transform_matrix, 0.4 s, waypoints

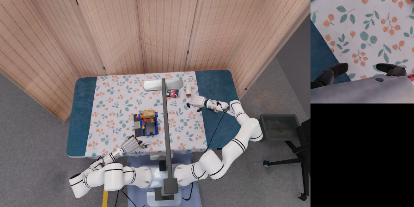R 440 -259 183, -15 12 -98, 53 85 2, 51, tips -10 90 129, -21 131 150, -26 82 95, -39 82 75, -56 86 66. L 254 167 79, 22 -35 -91, 26 -88 40, 31, tips 16 93 117, 38 127 140, 39 81 90, 54 82 79, 65 87 60. Camera -110 31 1359, 46 -1 -89, -7 -100 -2
right matrix: -0.835 0.530 -0.149 0.440 0.517 0.848 0.118 -0.259 0.189 0.022 -0.982 0.183; gripper: 0.051; thumb: -0.010 0.090 0.129; index: -0.021 0.131 0.150; middle: -0.026 0.082 0.095; ring: -0.039 0.082 0.075; little: -0.056 0.086 0.066
left matrix: 0.942 0.256 0.218 0.254 0.321 -0.879 -0.352 0.167 0.101 0.401 -0.910 0.079; gripper: 0.031; thumb: 0.016 0.093 0.117; index: 0.038 0.127 0.140; middle: 0.039 0.081 0.090; ring: 0.054 0.082 0.079; little: 0.065 0.087 0.060

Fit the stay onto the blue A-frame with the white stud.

right matrix: -0.835 0.530 -0.149 0.440 0.517 0.848 0.118 -0.259 0.189 0.021 -0.982 0.183; gripper: 0.050; thumb: -0.010 0.090 0.130; index: -0.021 0.132 0.150
left matrix: 0.911 0.160 0.380 0.232 0.233 -0.960 -0.154 0.144 0.340 0.229 -0.912 0.057; gripper: 0.038; index: 0.038 0.126 0.140
